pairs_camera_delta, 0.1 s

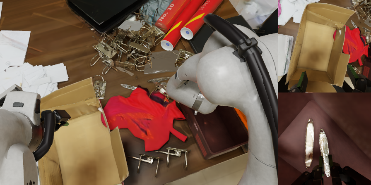R 264 54 1133, 3 39 92, 95 29 -15, 15. L -236 113 695, 4 16 99, 74 -67 8, 88. Camera 1049, 0 -46 -89

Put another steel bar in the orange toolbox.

R: position x=+0 y=+0 z=+0 rotation rx=+0.4 ry=-0.1 rz=+0.1 grip=+12 | L: position x=+0 y=+0 z=+0 rotation rx=+0.0 ry=+0.0 rz=-0.1 grip=-1
